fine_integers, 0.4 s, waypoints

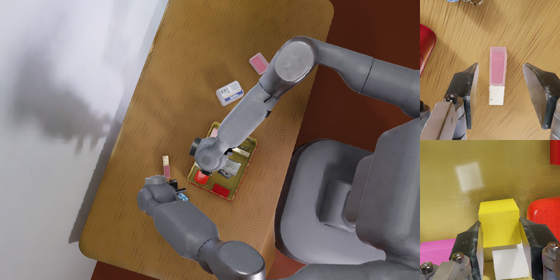R 485 41 38, 0 0 -100, 12 99 0, 31. L 612 150 82, 8 -18 -98, 91 40 0, 38. Camera 445 180 1448, 5 -16 -99, -95 -31 0
48497,4087,3823,1816,31346,58,3080,61182,14982,8151,16230,24911,-1553,3757

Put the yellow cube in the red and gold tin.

48754,4591,3423,1639,31359,51,2012,61093,14964,8203,16241,24908,-1546,3828
